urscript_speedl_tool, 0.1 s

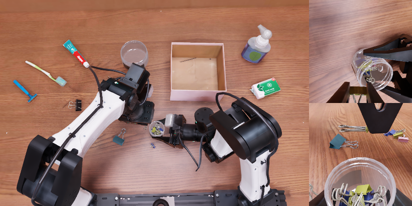R 5 878 210, -94 30 14, 15 1 99, 50. L -35 817 230, 30 95 -3, 94 -31 -17, 18. Camera 908, -1 94 33, 100 1 0

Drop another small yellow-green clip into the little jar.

speedl(in_tool([0.000, 0.000, 0.000, 0.00, 0.00, 0.00]), a=5) # right
rq_move(130) # right
speedl(in_tool([-0.005, 0.010, 0.043, -0.09, 0.00, 0.08]), a=5) # left
rq_move(222) # left
